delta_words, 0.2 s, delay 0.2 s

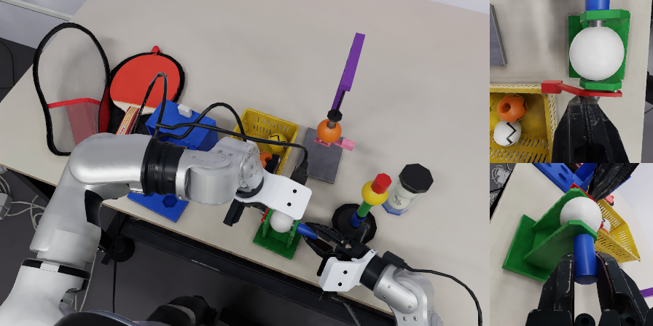R 107 613 204, -73 28 63, 29 -70 65, 16. L 32 597 247, 28 96 8, -41 20 -89, 0. Camera 687, 0 88 48, 100 0 0

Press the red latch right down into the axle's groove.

R right 1 down 1 tipaway 0 close 16 L right 1 up 2 away 11 tipright 1
